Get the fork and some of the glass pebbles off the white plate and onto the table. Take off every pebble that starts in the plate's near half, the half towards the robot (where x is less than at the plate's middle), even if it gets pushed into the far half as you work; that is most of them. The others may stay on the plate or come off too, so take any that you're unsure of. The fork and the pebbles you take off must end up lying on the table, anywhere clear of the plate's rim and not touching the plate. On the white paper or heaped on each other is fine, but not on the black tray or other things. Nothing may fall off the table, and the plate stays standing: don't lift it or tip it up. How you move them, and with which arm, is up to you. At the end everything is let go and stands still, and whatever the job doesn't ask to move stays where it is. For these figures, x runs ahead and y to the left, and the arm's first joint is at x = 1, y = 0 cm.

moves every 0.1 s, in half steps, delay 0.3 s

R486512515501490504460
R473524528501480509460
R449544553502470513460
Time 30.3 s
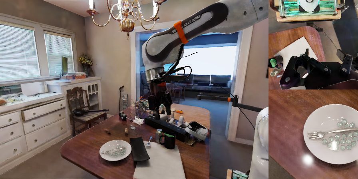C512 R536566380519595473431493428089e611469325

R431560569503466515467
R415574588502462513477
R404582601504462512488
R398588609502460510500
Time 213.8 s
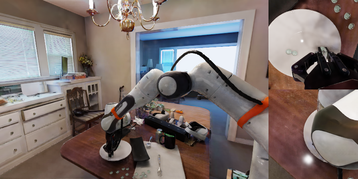C512 R465653432496600495454494411017e548521377

R692442394
R693450393
R689454393505500497490
R684460397
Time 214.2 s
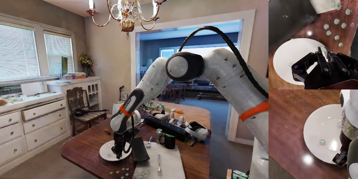C512 R484649420498600496453495412017e555505372

R680466397
R661486410505498497490
R645504421506500498490
R598522449506498498490
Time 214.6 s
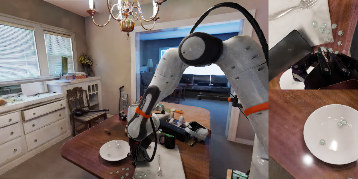C512 R508648406499600497453497412017e563493366

R558536472506498498490
R525532490506496498490
R506528501
R499518506
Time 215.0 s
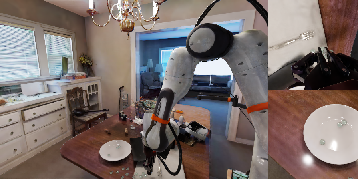C512 R526653396500600498452498412017e565489364

R496510508
R494504512
R494502512
R494506512
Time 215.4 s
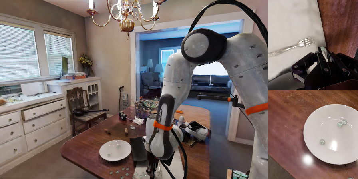C512 R527658394500600499453499412017e563492365

R494508512
R494510512
R494512512
R494512512
R494512512
R494512512
R494512512
R494510512
R494510512
R494510512
R494510512
R494500512502498499514
R494490512502498499507
R494458512502498499507
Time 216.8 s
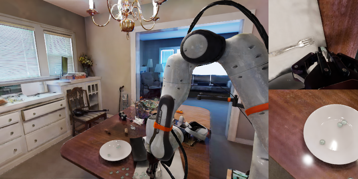C512 R527658394500600500453499412017e562492365

R492424513
R456406535502498499526
R426396554502498499526
R393412574502498499523
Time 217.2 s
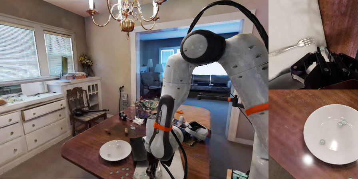C512 R526657395499600500453500412024e563491364

R373434583502498499513
R366462588
R362482589
R360500592498502497500
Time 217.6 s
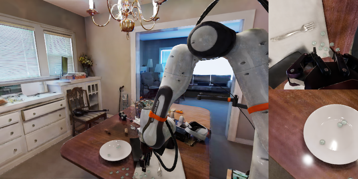C512 R514645404497600502454500411050e565489362

R355508596
R353512597501502497500
R351512601
R350514599
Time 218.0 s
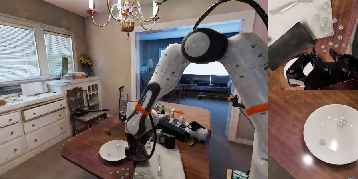C512 R494642416495600502454500411050e560495365

R349514602501504497500
R373526588
R398538573
R435540550
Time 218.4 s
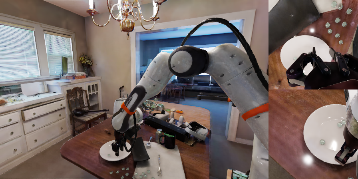C512 R474644429494600502455499411050e552507371

R462536533501502497500
R480518521
R490498514
R494484512
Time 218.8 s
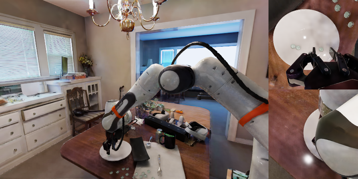C512 R462651436493600502454499411050e546520374

R495480511
R497480509
R500482507
R500484507
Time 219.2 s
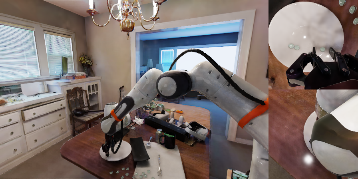C512 R461653437493600502454499411050e545524375

R502484506
R502484506
R502484506
R502484506
R502484506
R502484506
R502488506
R503492505
R505496504
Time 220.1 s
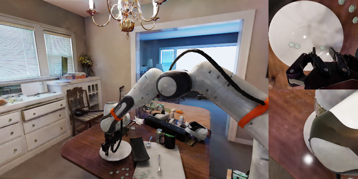C512 R460652437493600502454499411050e545524375

R507498503
R507498503
R504498502
R504498502
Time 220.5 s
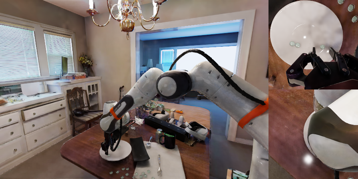C512 R460651438494600502454499411050e545524375

R504498502
R504498502
R504498502
R503498501
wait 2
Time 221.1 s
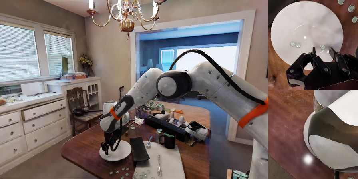C512 R461651438495600503454500411050e545524375

hold
R500506500
R501514502501500502500
R501518502
R499522503
R497522502
R495522503
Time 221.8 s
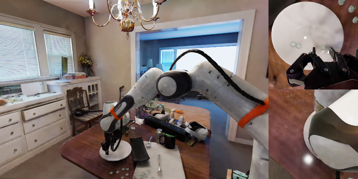C512 R461652438495600502454500411050e545525376

R493518505
R493518505
R493516505
R492514506
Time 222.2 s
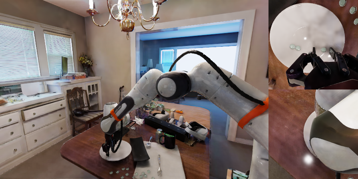C512 R462654437496600502454500411050e545525376

R492512506505500504500
R490510507505500504500
R490508507503500505500
R490508507503500505500
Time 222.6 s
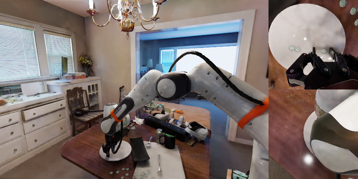C512 R462655437496600501454500411050e545526376

R490508507503500505500
R490508507503500505500
R490508507503500505500
R490508507503500505500
R492508506
R495506503
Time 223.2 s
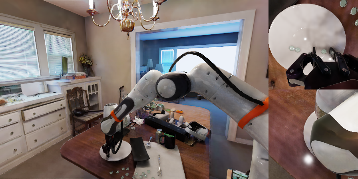C512 R462655437496600502454500411050e545526376

R496506501
R497506499
R499506498
R499506498
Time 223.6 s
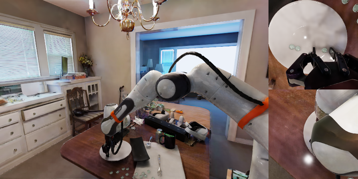C512 R461655438494600503454500411050e545527376

R501506497
R501506497500500500460
R501504497500500500460
R501506497500500500460
R501506497500500500464
R501504497500500500475
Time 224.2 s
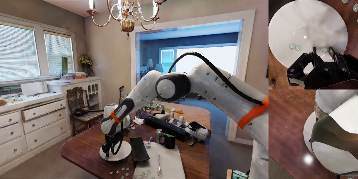C512 R461655438494600503454500411036e545527376

R501502497500500500483
R502480496500500500483
R504458492500500500483
R536440461
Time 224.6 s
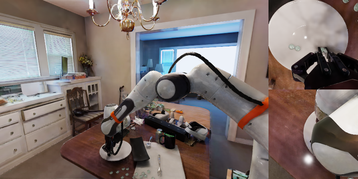C512 R461656438494600503454500411018e545527376

R567424429498500497490
R605428395497500495490
R632434372497500492490
R648446359497500492490
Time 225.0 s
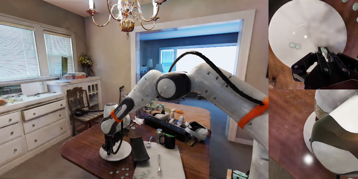C512 R461653437493600504454500411018e546522375

R656454353497500492490
R659460353498502494490
R658464356500502493490
R658466359
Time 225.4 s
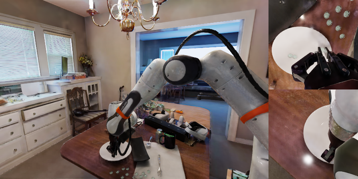C512 R475648422495600502454499411018e551507370

R656468363
R653474367499500496490
R652480372
R639500389
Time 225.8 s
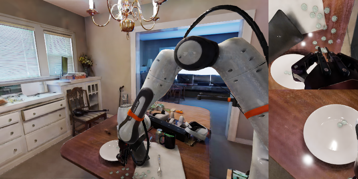C512 R492647402497600501454499411018e557495363

R624518402502502496490
R588534434
R558544465501502494490
R532538490
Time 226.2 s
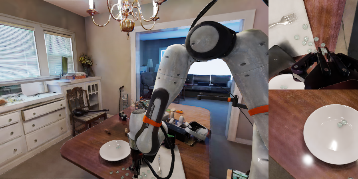C512 R510650385498600499454499411018e561490358

R521534505
R514524510
R511516512
R508510512
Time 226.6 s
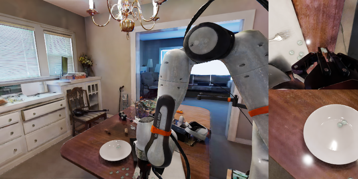C512 R516656379500600499454499411018e558491357

R508506512
R510506510
R510508510
R511508509
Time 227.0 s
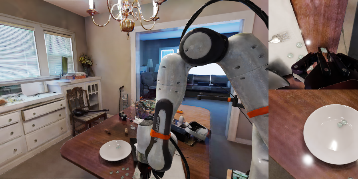C512 R515659380500600499454499411018e556493358

R511508509
R513508508
R513508508
R513508508
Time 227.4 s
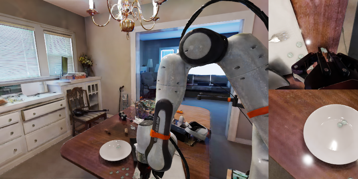C512 R515659380499600499454499411018e556493359

R513508508
R513508508
R513508508
R513500508503502498514
R513492508503502498507
R513466508503502498507
R513440508
R516394506503502498506
R523354501502502496506
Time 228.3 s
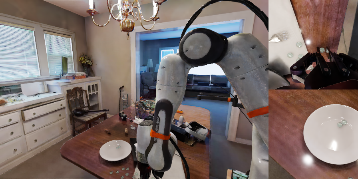C512 R515659380499600499454499411024e557492358

R546330483501502494505
R568320465
R585356451
R592398443
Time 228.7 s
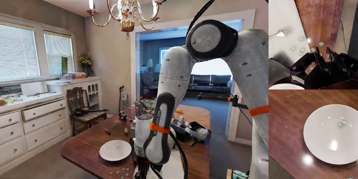C512 R513647382499600500454500411030e565486353

R582440453
R567468463
R549482476
R536486485
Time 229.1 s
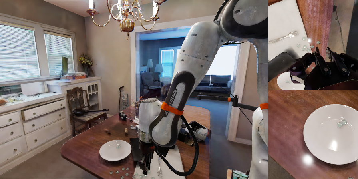C512 R519630377499600501454500411030e580475344

R528486488
R525486490
R525486490
R525486490
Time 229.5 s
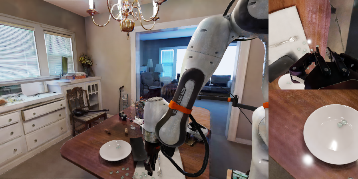C512 R522629375499600501454500411030e584473342

R525486490
R525486490
R521486492
R515488494
R508490497
R504496499
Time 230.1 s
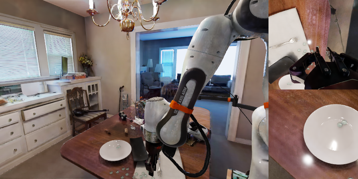C512 R524629374500600500453501411030e585473341

hold
hold
hold
hold
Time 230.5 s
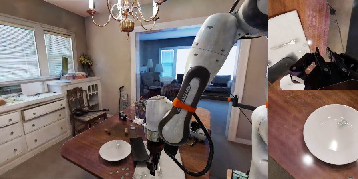C512 R525628374500600501453501412030e587472340

hold
hold
hold
hold
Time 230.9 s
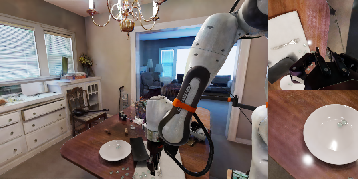C512 R526628374500600500453501412030e587472340

hold
hold
hold
hold
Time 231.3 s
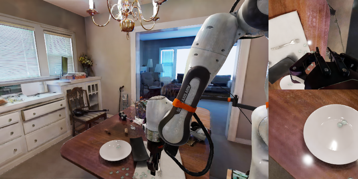C512 R526628374501600500453501412030e587472340

hold
hold
hold
hold
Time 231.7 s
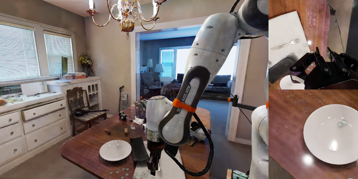C512 R526628374501600500453501412030e587472340

done
